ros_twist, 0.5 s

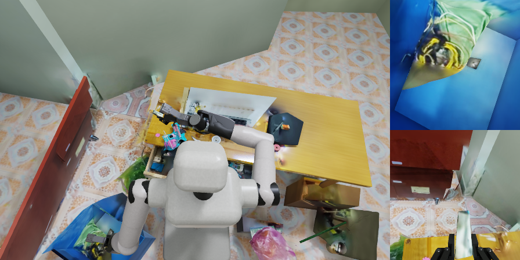R 462 222 793, 40 80 -45, 92 -35 20, 21. L -172 518 268, -5 23 -97, 99 -12 -8, 70. Camera -155 39 1829, 45 -1 -89, 1 -100 2

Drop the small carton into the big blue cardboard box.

right_twist: {linear: {x: -0.236, y: 0.095, z: -0.023}, angular: {x: -0.08, y: -0.20, z: 0.77}}
right_gripper: {position: 0.016}
left_twist: {linear: {x: 0.000, y: 0.000, z: 0.000}, angular: {x: 0.00, y: 0.00, z: 0.00}}
left_gripper: {position: 0.070}
